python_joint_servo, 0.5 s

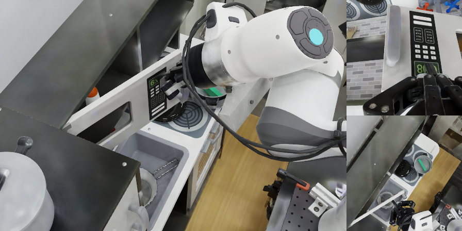R joints -9 -43 18 -158 -2 157 21, 473 51 411, 68 -12 -72, 18 98 1, 0. Camera 225 531 1034, 25 -53 -81, -90 -43 0
arm.servo_j([-0.153, -0.758, 0.321, -2.754, -0.043, 2.749, 0.358])
arm.gripper.move(0.000)

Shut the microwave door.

arm.servo_j([-0.035, -0.516, 0.103, -2.630, -0.033, 2.846, 0.090])
